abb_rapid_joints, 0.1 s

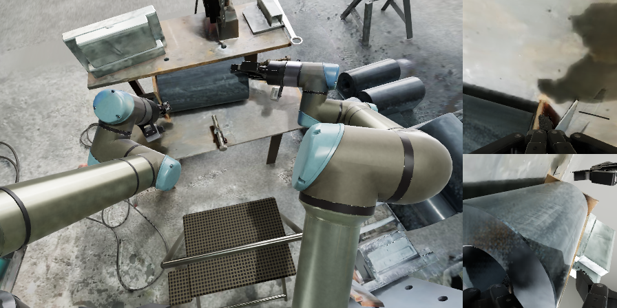R joints 85 -28 68 -172 -14 9, 822 16 136, 24 96 -17, -50 27 82, 70. L joints 70 -65 117 -172 -76 -44, 666 271 76, 54 6 -84, -41 89 -20, 0. Camera 206 -56 730, 44 9 -89, 9 -99 -5
T_ROB_R: MoveAbsJ [85.0,-28.2,68.1,-171.7,-13.7,9.4], vmax, fine, tool0;
T_ROB_R: g_MoveTo 70.1;
T_ROB_L: MoveAbsJ [70.1,-65.5,116.7,-171.8,-76.5,-43.6], vmax, fine, tool0;
T_ROB_L: g_MoveTo 0.0;

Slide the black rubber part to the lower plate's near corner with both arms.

T_ROB_R: MoveAbsJ [85.1,-28.0,68.1,-172.3,-13.7,9.7], vmax, fine, tool0;
T_ROB_R: g_MoveTo 87.2;
